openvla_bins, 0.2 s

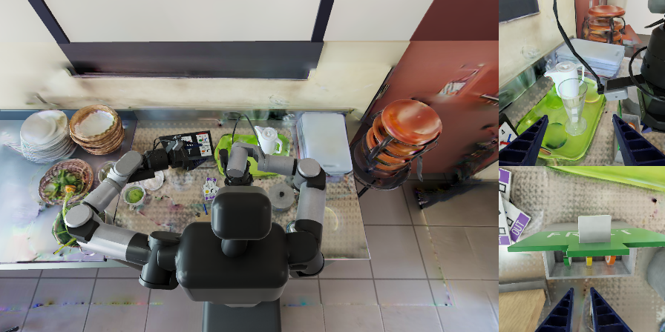R -43 111 1288, -3 43 90, 98 -18 11, 20. L -194 -60 1176, 88 -22 41, 40 82 -42, 72. Camera 1309, 2 -47 -88

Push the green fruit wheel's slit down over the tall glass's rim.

116 133 142 130 127 128 49 128 128 128 128 128 128 179
